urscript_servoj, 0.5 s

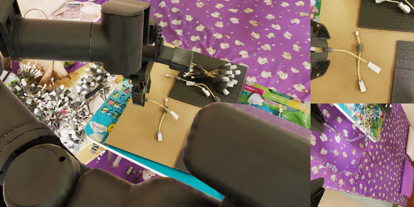R joints 48 -30 -85 -147 -51 64 55, 265 -424 158, 72 36 -60, 42 -91 -3, 82. L joints 74 107 76 -135 18 74 -68, 376 316 58, 6 0 -100, -98 -20 -6, 9. Camera -73 44 722, 54 28 -80, 46 -89 0
servoj([0.8412, -0.5308, -1.4912, -2.5719, -0.8858, 1.1164, 0.9589]) # right
rq_move(0) # right
servoj([1.2882, 1.8738, 1.3227, -2.3573, 0.3196, 1.2855, -1.1824]) # left
rq_move(228) # left

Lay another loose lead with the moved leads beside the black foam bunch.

servoj([1.3097, 2.1676, 1.3791, -2.1833, 0.6391, 1.3712, -0.7471]) # left
rq_move(255) # left
